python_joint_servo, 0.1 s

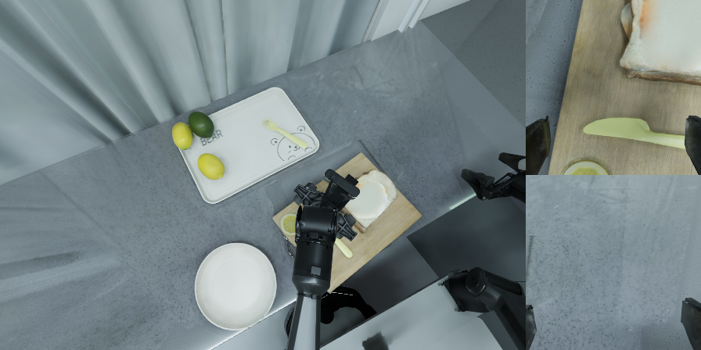R joints -47 51 -41 49 51 -65, 251 -380 153, 82 -5 -57, -6 -100 0, 99. L joints -36 104 -98 -14 64 35, 335 -11 112, 19 -41 -89, -93 -37 -3, 83. Camera 251 194 763, 32 -15 -94, -44 -90 0
right.servo_j([-0.820, 0.888, -0.710, 0.856, 0.883, -1.130])
right.gripper.move(0.099)
left.servo_j([-0.633, 1.810, -1.705, -0.250, 1.109, 0.614])
left.gripper.move(0.083)

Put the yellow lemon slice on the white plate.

left.servo_j([-0.554, 1.775, -1.586, -0.253, 1.088, 0.663])
left.gripper.move(0.073)
